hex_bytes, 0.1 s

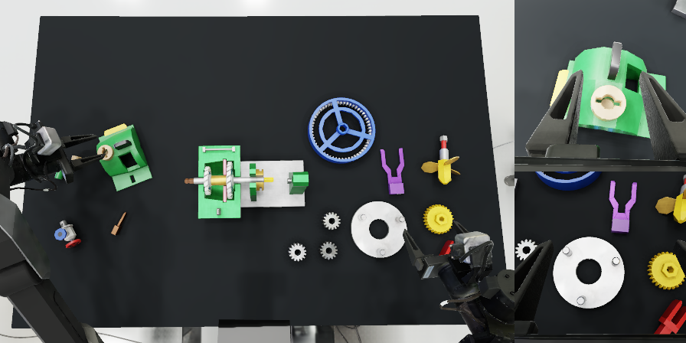R 333 660 -24, -12 61 78, 99 0 15, 93. L -367 747 158, 77 49 40, 49 -6 -87, 42. Camera 853, 0 99 14, 100 0 0

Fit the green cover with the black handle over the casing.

8008008008008008000027E18078157D27F283C8B8
